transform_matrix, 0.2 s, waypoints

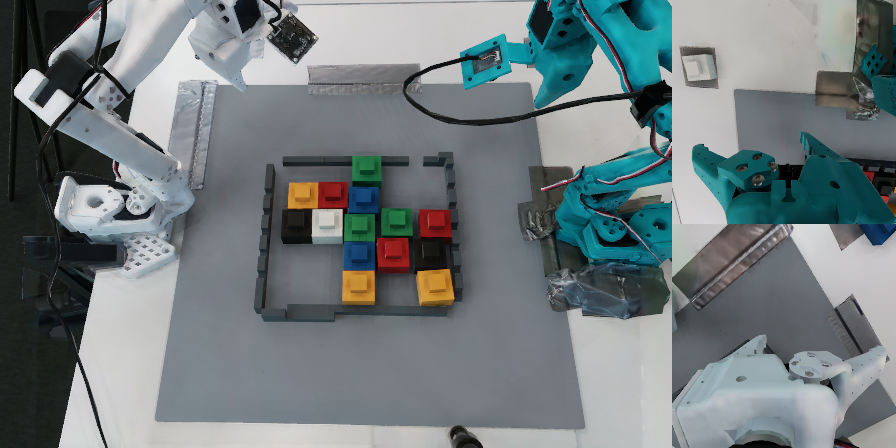R -142 -127 98, -6 5 -100, -84 54 8, 84. L -146 165 89, -6 0 -100, 99 10 -6, 83. Camera 247 4 547, -44 -6 -90, -8 100 -3
right matrix: -0.542 -0.838 -0.058 -0.142 -0.840 0.540 0.051 -0.127 -0.012 0.076 -0.997 0.098; gripper: 0.084
left matrix: -0.095 0.994 -0.059 -0.146 0.995 0.095 0.003 0.165 0.008 -0.059 -0.998 0.089; gripper: 0.083

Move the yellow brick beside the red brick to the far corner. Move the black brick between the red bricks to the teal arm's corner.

right matrix: -0.624 -0.780 -0.042 -0.130 -0.781 0.623 0.045 -0.119 -0.009 0.061 -0.998 0.092; gripper: 0.073
left matrix: -0.083 0.993 -0.082 -0.121 0.996 0.085 0.019 0.150 0.026 -0.080 -0.996 0.083; gripper: 0.068
